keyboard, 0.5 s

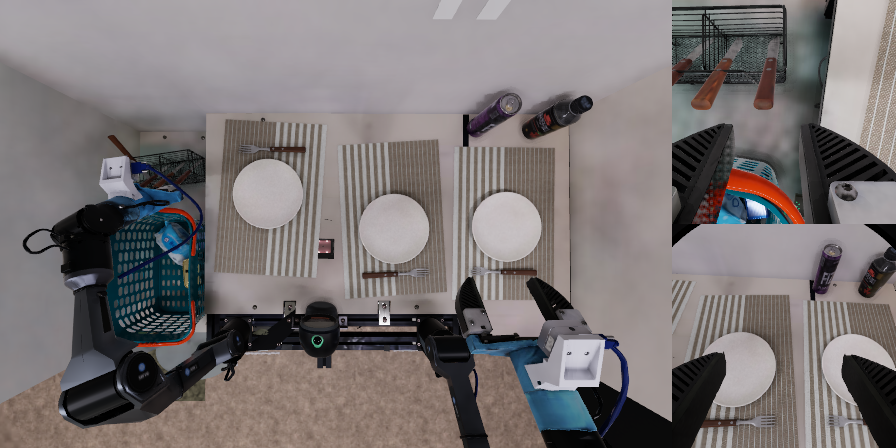R 285 434 -98, 2 64 77, 100 -4 2, 96. L -430 652 97, -6 91 41, 99 1 13, 39. Camera 761, 1 100 2, 100 -1 0

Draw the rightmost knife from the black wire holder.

L> a4 f14 w4 x1
